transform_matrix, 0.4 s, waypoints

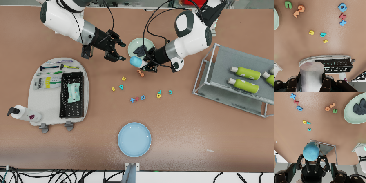R 451 -39 357, 1 72 -69, -100 0 -2, 74. L 465 52 261, -2 -69 -72, 100 -2 -1, 38. Camera 882 21 1035, -33 0 -95, 0 100 1
right matrix: 0.014 -1.000 0.014 0.451 -0.689 0.000 0.724 -0.039 -0.724 -0.019 -0.689 0.357; gripper: 0.074
left matrix: 0.006 1.000 -0.017 0.465 0.723 -0.016 -0.691 0.052 -0.691 -0.008 -0.723 0.261; gripper: 0.038

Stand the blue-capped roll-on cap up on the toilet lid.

right matrix: -0.004 -1.000 0.009 0.467 -0.709 0.009 0.705 -0.022 -0.705 -0.003 -0.709 0.344
left matrix: -0.001 1.000 -0.012 0.468 0.707 -0.008 -0.708 0.045 -0.708 -0.009 -0.707 0.271; gripper: 0.000
